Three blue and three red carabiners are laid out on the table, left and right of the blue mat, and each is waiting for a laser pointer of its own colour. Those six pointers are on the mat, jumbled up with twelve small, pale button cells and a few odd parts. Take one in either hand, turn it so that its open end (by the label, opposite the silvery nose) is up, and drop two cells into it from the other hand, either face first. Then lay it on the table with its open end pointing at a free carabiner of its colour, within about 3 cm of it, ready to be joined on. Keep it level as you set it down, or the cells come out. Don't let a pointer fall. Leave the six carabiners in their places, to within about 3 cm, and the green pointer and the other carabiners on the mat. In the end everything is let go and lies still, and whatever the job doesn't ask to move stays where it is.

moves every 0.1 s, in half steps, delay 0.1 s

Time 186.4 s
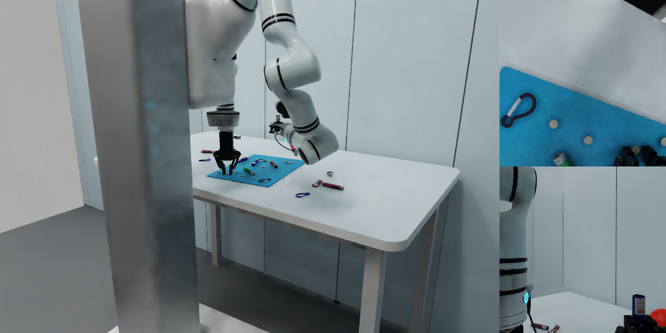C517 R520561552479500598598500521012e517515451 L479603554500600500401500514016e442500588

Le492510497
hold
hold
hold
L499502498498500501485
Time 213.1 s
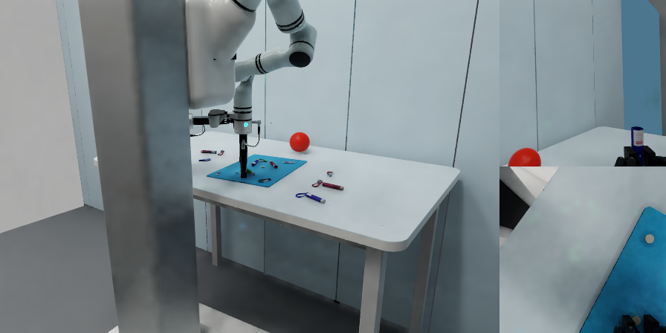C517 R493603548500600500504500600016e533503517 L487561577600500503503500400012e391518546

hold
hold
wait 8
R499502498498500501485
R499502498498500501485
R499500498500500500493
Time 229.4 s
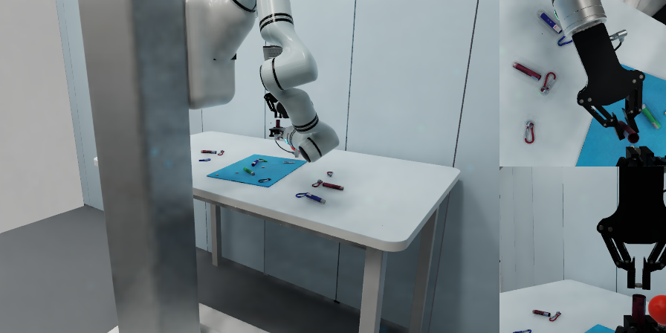C517 R520565552479507597598501521012e515515450 L520556554500600500401500515008e471475573

L500502494
hold
hold
L500500500500500500514
L500500500500500500508
L500500500500500500505
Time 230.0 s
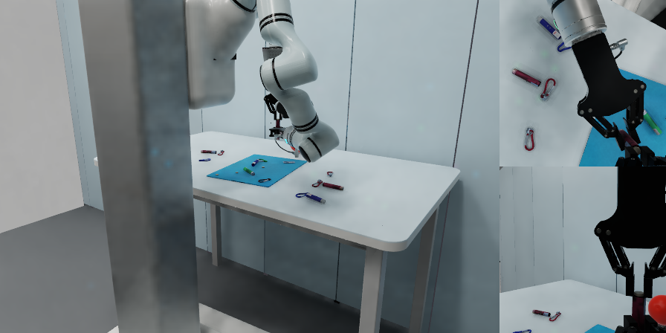C517 R520565552479507597598501521012e515515450 L520557551500600500401500515014e471476572

hold
hold
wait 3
L490502523
L478504548
L438524549
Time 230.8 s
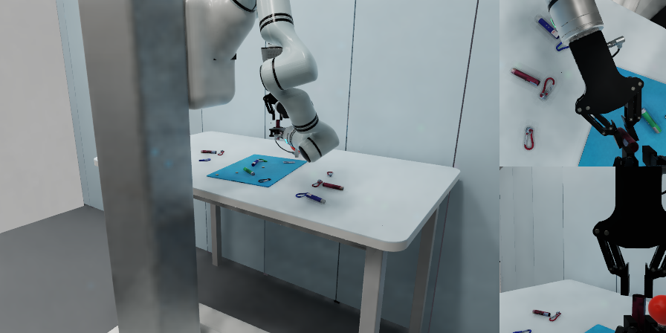C517 R520565552479507597598501521012e515515450 L519557553500600500401500516016e469477575

L404542534
L386556517
L389560508
L391568496
L394572493e419548528
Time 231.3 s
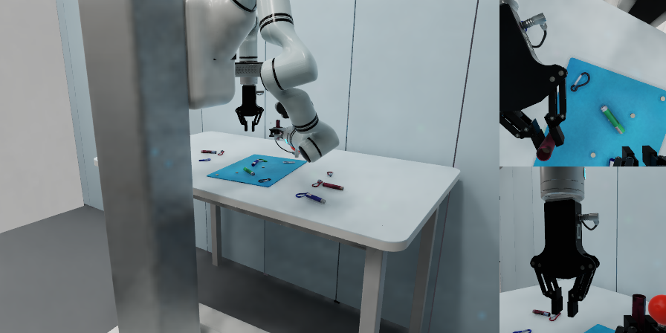C517 R520565552479507597598501521012e515515450 L495569559500600501401500516016e452490588

L402578487e422544516
L411582486
L432582486
L451580490
L474560493
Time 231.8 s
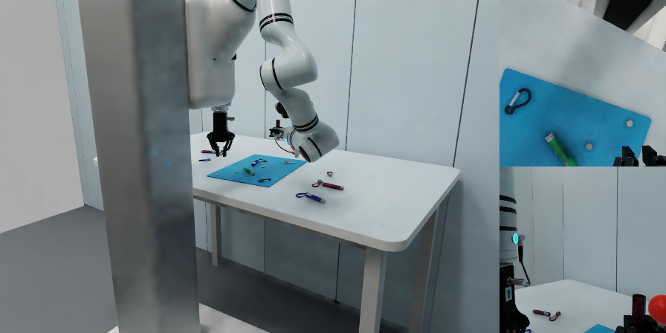C517 R520565552479507597598501521012e515515450 L473590556500600500401500516016e434501591

L487540494
L499520496
L499506496
hold
hold
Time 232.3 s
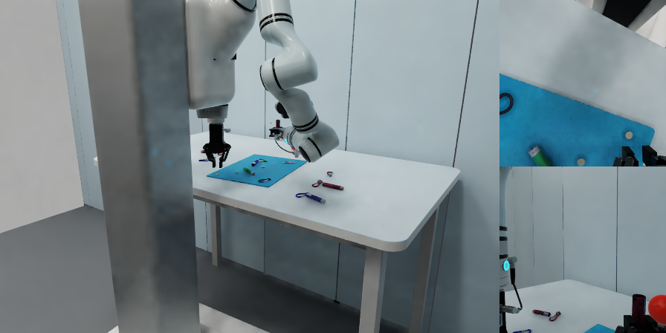C517 R520565552479507597598501521012e515515450 L471597555500600500401500515016e430504589

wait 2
L499514492
L496528484
L496528484
L498522490
L500516496
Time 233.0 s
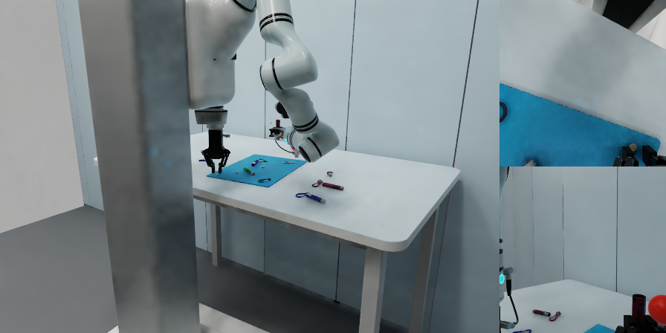C517 R520565552479507597598501521012e515515450 L470601553500600500401500515016e430506587

L501512497
L502506499
hold
hold
hold
L500502500500500500485
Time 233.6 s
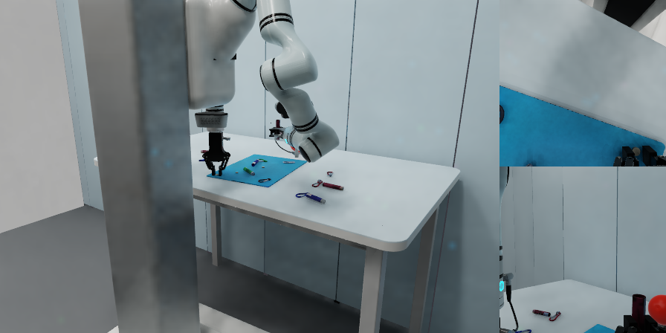C517 R520565552479507597598501521012e515515450 L470603553500600500401500515016e430507586

L500502500500500500485
L501500497500500500493
L499500498500500500493
L498500501500500500493
L506470504
L513440506
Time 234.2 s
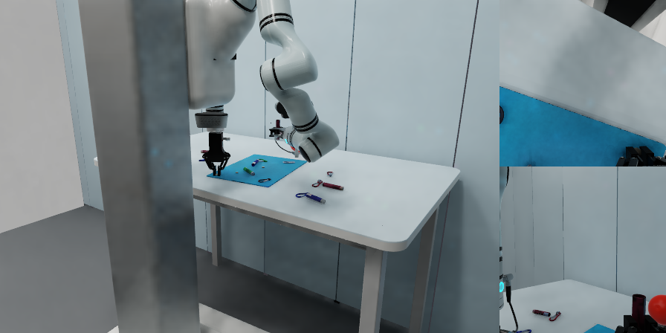C517 R520565552479507597598501521012e515515450 L470603553500600500401500515008e430507586

L543414515
L563400522
L586400526
L590408526
L597414526
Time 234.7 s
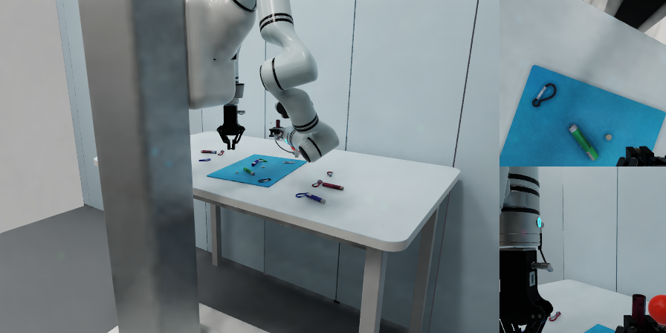C517 R520565552479507597598501521012e515515450 L482582556500600499401500515008e441498590

L601418522
L607424513
L610426506
L599438484
L588448467
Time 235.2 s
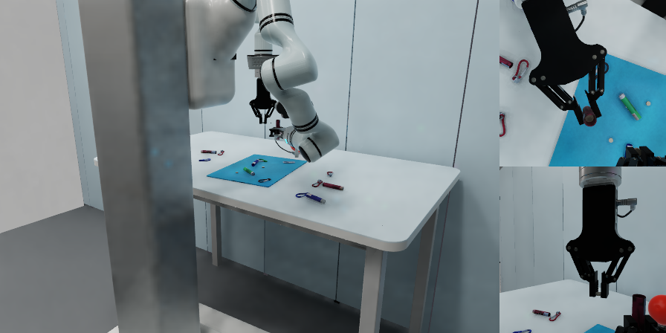C517 R520565552479507597598501521012e515515450 L511561562499600500401499515008e462481584

L551472456
L521490455
L502500473
L500500489
hold
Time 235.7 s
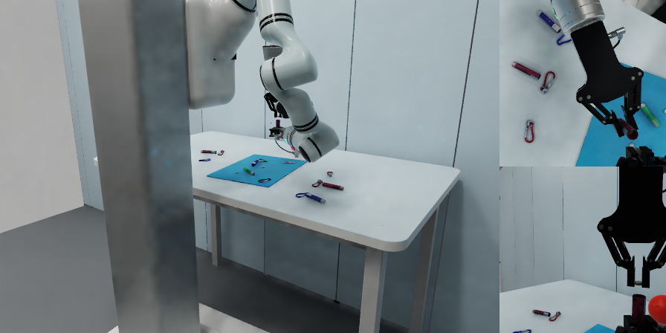C517 R520565552479507597598501521012e515515450 L521556555500600500401500516008e471474574

hold
L500506483
L498510468
L499508477
L500502494
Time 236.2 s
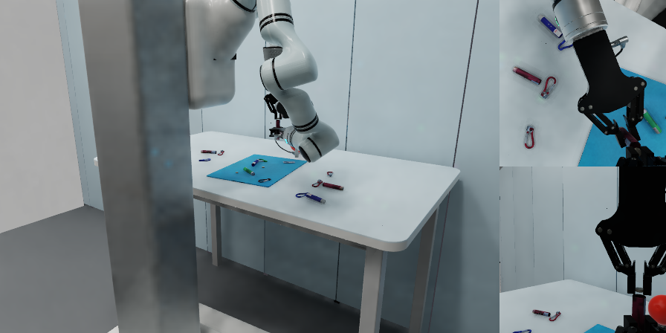C517 R520565552479507597598501521012e515515450 L520557551500600500401500515008e471475572

hold
hold
hold
hold
L500498500
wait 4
L500500500500500500514
L500500500500500500510
L500500500500500500507
hold
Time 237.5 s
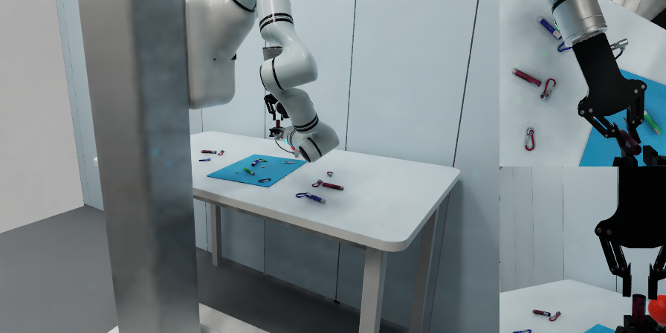C517 R520565552479507597598501521012e515515450 L520557551500600500401500515018e472475572

hold
hold
L500498500
L500496500
L499498498
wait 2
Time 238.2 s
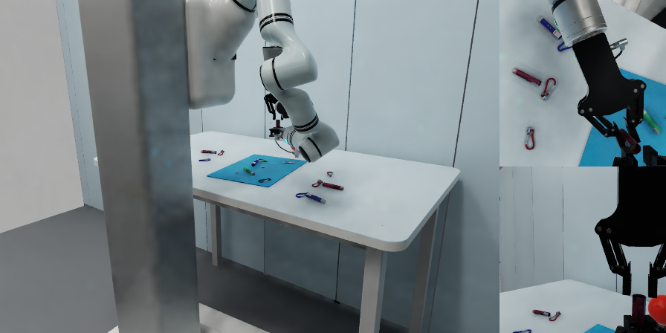C517 R520565552479507597598501521012e516515449 L520557551500600500401500515018e471475573

hold
R522504491488492496490 L499500530500500500505
R544506480475482493490 L498502561500500500505
R567514478463470482490 L485522597500502500500
R572520482455460479490 L470540613500506500500
R576518491456456470490 L456562612501506502500
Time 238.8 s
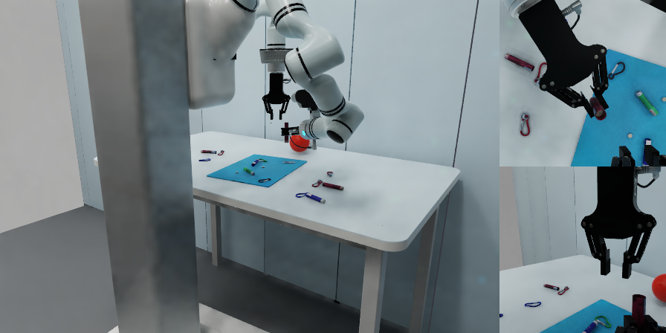C517 R527566549468523592595504532012e527510445 L519558561500600500402500519022e469476577

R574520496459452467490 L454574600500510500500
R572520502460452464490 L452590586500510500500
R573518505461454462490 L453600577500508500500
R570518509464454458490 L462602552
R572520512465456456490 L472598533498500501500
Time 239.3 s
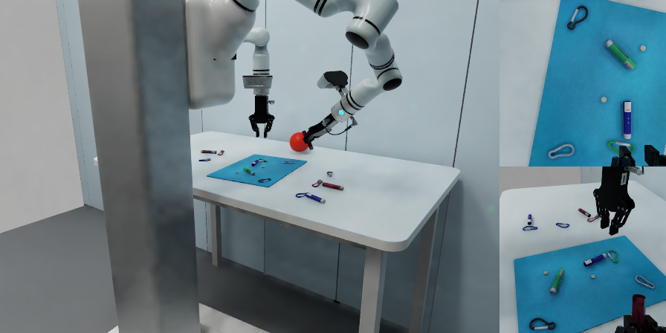C517 R545574546449568552573502569012e560490464 L508581588500600501404500529022e456486588

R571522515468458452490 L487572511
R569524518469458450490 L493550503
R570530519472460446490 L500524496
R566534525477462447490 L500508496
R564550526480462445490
